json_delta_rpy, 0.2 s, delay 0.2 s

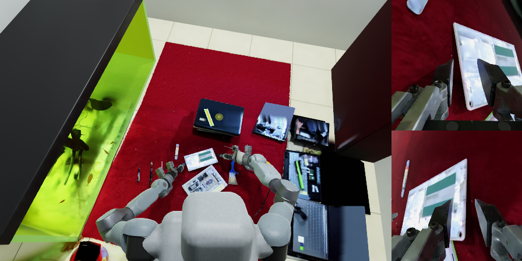R 541 -137 43, 35 71 -61, 19 -69 -70, 28. L 474 114 42, 67 -43 -61, 19 -69 70, 27. Camera 1 50 1538, 44 -1 -90, 0 -100 1

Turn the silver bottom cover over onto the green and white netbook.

{"right": {"position": {"x": 1.8, "y": 2.1, "z": -2.8}, "grip": 0.28}, "left": {"position": {"x": 1.2, "y": -1.9, "z": -3.0}, "grip": 0.28}}
